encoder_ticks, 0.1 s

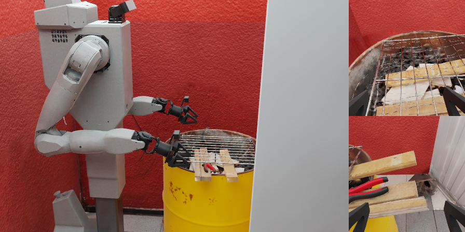R joints 32 -3 -3 126 -5 -26 1, 439 -247 282, 93 1 -38, 0 -100 -4, 89. L joints -30 4 3 -125 3 26 -1, 453 247 289, 94 0 -35, 0 -100 -2, 89. Camera 521 -1758 1035, -9 94 -34, 100 9 0
2410,2016,2016,3479,1988,1748,2060,89,1704,2094,2077,625,2087,2341,2041,89

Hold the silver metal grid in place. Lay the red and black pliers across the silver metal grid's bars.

2400,1992,2024,3484,2000,1713,2071,89,1701,2094,2078,626,2087,2339,2042,89
